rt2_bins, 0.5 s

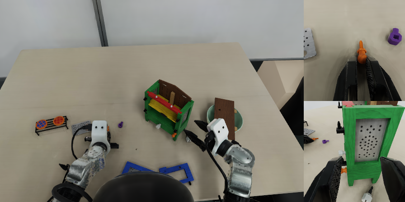R 351 -145 124, 73 65 -19, 66 -75 0, 46. L 400 147 11, 85 -2 -52, -2 -100 0, 11. Camera 19 2 671, 63 -3 -78, -2 -100 2

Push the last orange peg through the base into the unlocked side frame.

0 128 128 128 128 128 128 107 128 126 144 127 128 123 255
